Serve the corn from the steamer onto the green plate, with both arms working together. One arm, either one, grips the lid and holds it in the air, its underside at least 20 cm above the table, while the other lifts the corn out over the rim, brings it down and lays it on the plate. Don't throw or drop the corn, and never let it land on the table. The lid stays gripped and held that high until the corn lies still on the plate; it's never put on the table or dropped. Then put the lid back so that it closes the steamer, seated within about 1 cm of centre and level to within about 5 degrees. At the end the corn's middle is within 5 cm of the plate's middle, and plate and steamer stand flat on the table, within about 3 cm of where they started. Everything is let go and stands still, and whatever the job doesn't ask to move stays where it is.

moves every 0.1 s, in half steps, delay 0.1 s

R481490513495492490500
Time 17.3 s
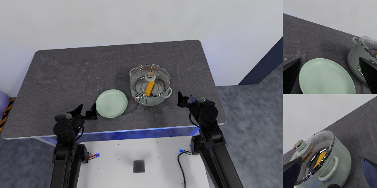C559 R553673353469520593578561513088 L429675340524516596590459484088

R464478526489484479500
R452466533490480471500
R450466535488478467500
R450474535486478465500
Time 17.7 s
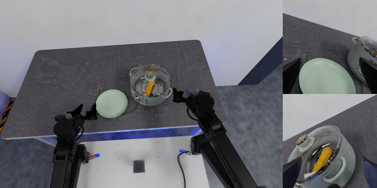C559 R545669358463531587584552517088 L429675340524516596590459484088

R450480535486476465500
R448484535486476467500
R448486535484476467500
R448488535484476465500
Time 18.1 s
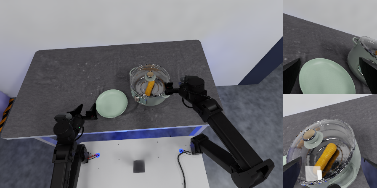C559 R535664365458548577590535526088 L429675340524516596590459484088

R450492533484476465500
R450498533484476465500
R452500531484476465500
R471504516489484477500
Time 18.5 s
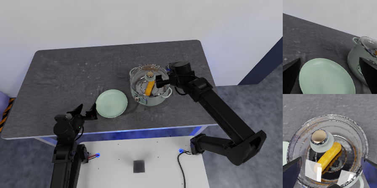C559 R525662373460565565591519538088 L429675340524516596590459484088

R475506514491486479500
R471504520489486479500
R466504522489484479500
R483506509493490486500
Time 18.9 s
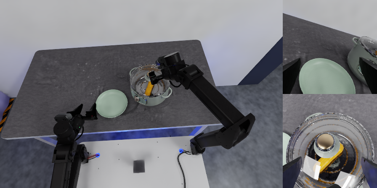C559 R519662377463574556589510545088 L429675340524516596590459484088

R486506505495492488500
R483504509495492488500
R481506511495492490500
R486506507495492490500
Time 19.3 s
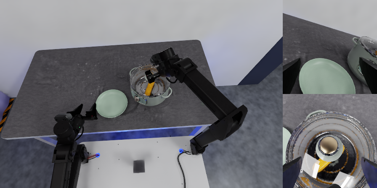C559 R516662379466578552586505550088 L429675340524516596590459484088

R488504507495494490500
R488506507495494492500
R488508507495494492500
R488506505497494492500
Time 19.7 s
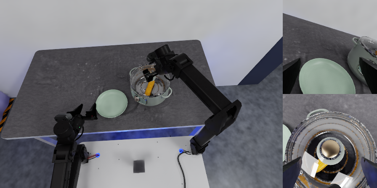C559 R514662381468581548585502553088 L429675340524516596590459484088

R492504501498496496500
R496504500
R498504500
R498504500
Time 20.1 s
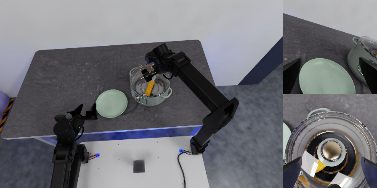C559 R513663381469583547584501555088 L429675340524516596590459484088

R498504500
R498504500
R498504500
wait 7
R496516506500500500490
R493530512500500500490
R491542517500500500494
R489544521
R489540521
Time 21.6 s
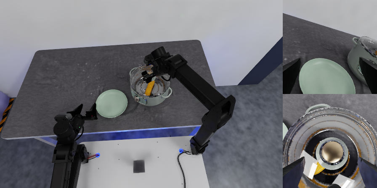C559 R511670383470584546584500555079 L429675340524516596590459484088

R491534519
R493524516
R495518514
R497508510502502502460
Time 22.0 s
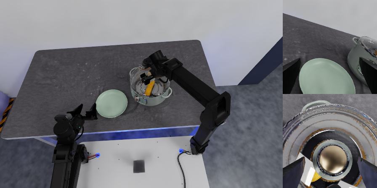C559 R510677385470584546584500555078 L429675340524516596590459484088

R500500506502502500460
R502496504502502500460
R502502500498500500460
R504506498498500500460
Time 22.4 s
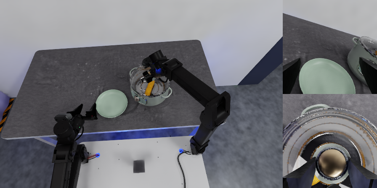C559 R509676386469582548584500555046 L429675340524516596590459484088

R504506498498500500460
R504506500498500500460
R502486500 L521498511494502504500
R504466498 L544496525489504507500
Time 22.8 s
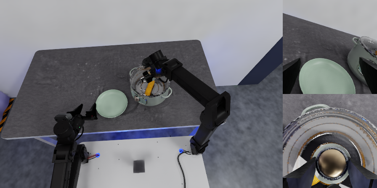C559 R509676386469582548584500555046 L430676340525517595590459484088

R512442497498502500490 L548490531489502511500
R522420497 L540484533491500509500
R520420503506504502490 L532486526493500508500
R534430506508512505490 L542486529491502507500
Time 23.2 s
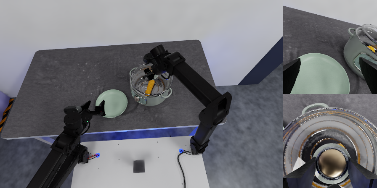C559 R512668385471585544584500554046 L440676345528528592592464483088

R552440501506518504490 L554486536487504509500
R542452503506516504490 L534488524494502506500
R544448505510516505490 L534490524494502506500
R550450503510518507490 L550490531489504509500
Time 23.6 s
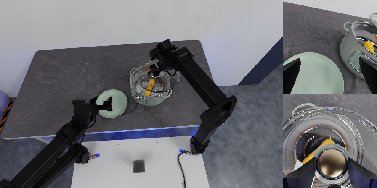C559 R520663385476586545588500547046 L449675351529536589593468483088

R566448500510522507490 L564490538487504511500
R572446503512522505490 L562492538487504509500
R570448503510522505490 L560494538487502509500
R570452501510522503490 L562496536487504509500
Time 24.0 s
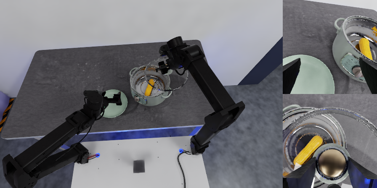C559 R532657384481586548593500536046 L461674358530546584594473481088

R570450499510522503490 L562498536487504509482
R568446498512520503490 L560500536485504509482
R570448501512520505490 L562502536485504511490
R570450501510520503490 L562504536485504511500
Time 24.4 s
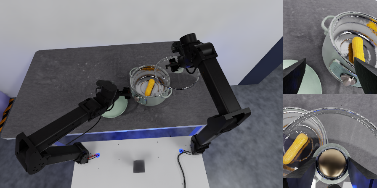C559 R546653382488586550597500524046 L474673365530555578595477480071

R568450498510520503490 L562508534483506513500
R566450496510520503490 L560510534483506513500
R568452496510520501490 L562514534481506515500
R568452496512518501490 L562518532481508515500
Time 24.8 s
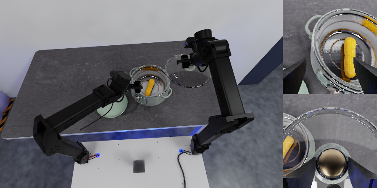C559 R559647381495586551600500510046 L486673373528564571596482478070

R568454496510518501490 L562524530479508517500
R570454497510518501490 L562526530477510517500
R542464501510512501490 L535522516483506511500
R514476505508504501490 L527526512483506513500
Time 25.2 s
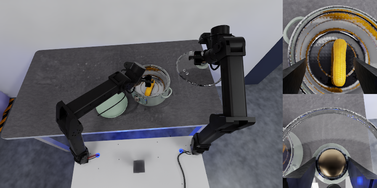C559 R572642380502585553600500497046 L498675379526574562596487475070

R496482506508498501490 L535524516483508513500
R498480506510500501490 L537530516483508515500
R500480506510500501490 L520526505487506511500
R500480506510500501490 L514522503489506509500
